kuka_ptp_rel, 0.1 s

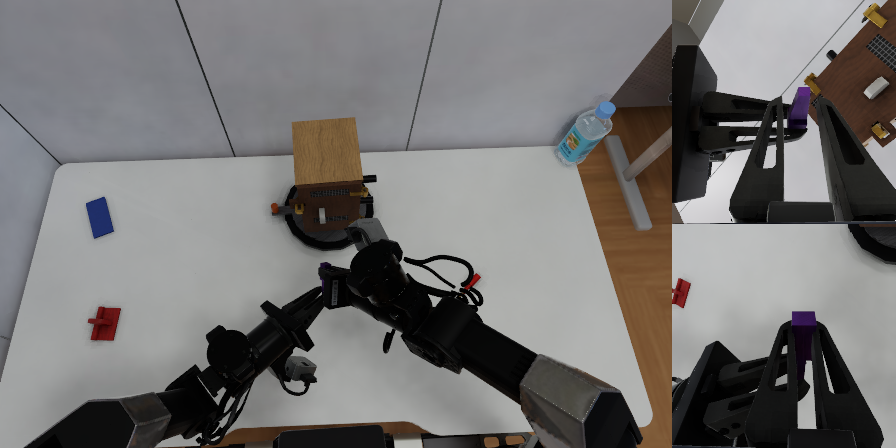R joints 47 101 -81 17 0 39, 311 -6 190, 54 57 -62, 29 -82 -50, 13. L joints -51 98 -28 -65 2 142, 279 9 165, 66 -74 -12, 53 57 -62, 23. Camera 72 -12 879, 42 -1 -91, -5 -100 -1

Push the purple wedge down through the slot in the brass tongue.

R: GRIP(0.0)
L: PTP_REL {A1 -0.25, A2 -1.90, A3 1.61, A4 0.35, A5 0.26, A6 -0.02}
L: GRIP(23.0)
